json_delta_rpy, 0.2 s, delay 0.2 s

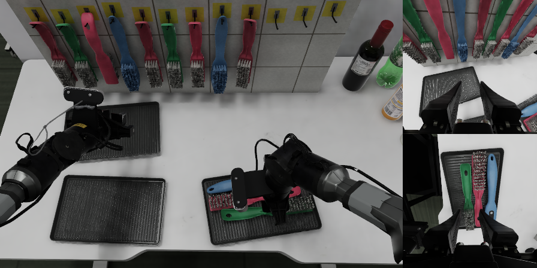R 224 -117 100, 1 3 -100, 100 9 1, 39. L 382 226 184, 73 -20 -65, -19 -98 9, 38. Camera -6 -2 853, 46 4 -89, 3 -100 -3

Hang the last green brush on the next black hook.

{"right": {"position": {"x": -0.1, "y": -0.1, "z": -2.3}, "rotation": {"roll": 0.0, "pitch": 0.2, "yaw": 0.0}, "grip": 0.38}, "left": {"position": {"x": -12.3, "y": 24.0, "z": -3.5}, "rotation": {"roll": 1.3, "pitch": 2.7, "yaw": 1.9}}}
